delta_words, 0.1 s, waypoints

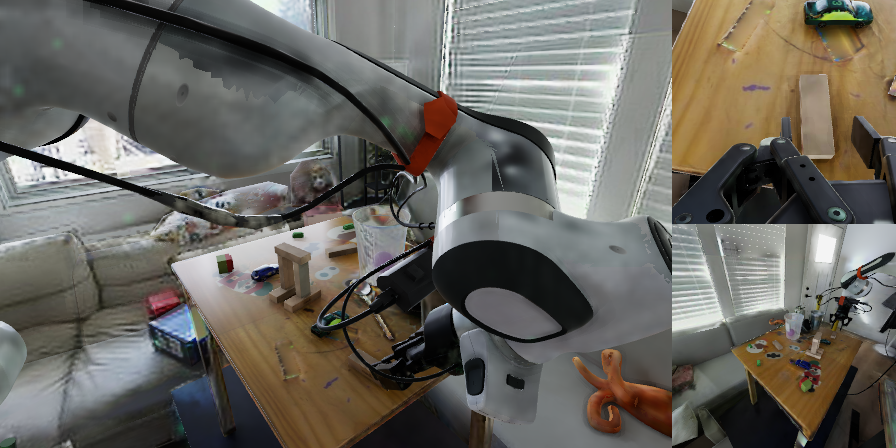R 59 374 400, -51 70 50, 71 0 71, 48. Camera 416, -1 39 92, 100 4 0

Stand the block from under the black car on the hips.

R left 5 down 15 away 5 tipnear 1 tipright 1 open 1
